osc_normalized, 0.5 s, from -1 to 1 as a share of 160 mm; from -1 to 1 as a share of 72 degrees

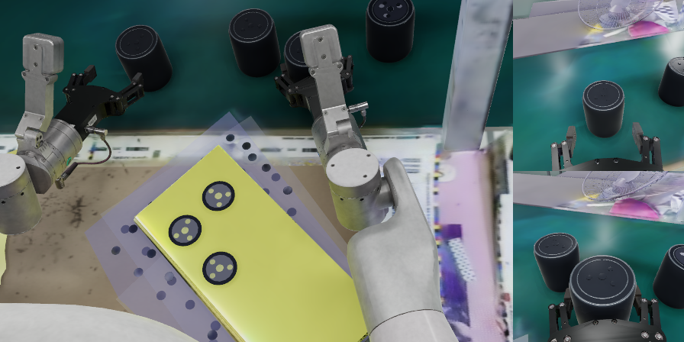R 576 -122 73, 93 25 -27, 27 -96 4, 70. L 554 163 93, 92 -22 -34, -23 -97 0, 70. Camera -19 -197 832, 48 16 -86, 6 -99 -15

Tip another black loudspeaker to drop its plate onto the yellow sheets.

[0.056, 0.001, -0.089, 0.017, 0.008, -0.013, 0.16, 0.000, 0.000, 0.000, 0.000, 0.000, 0.000, -1.00]
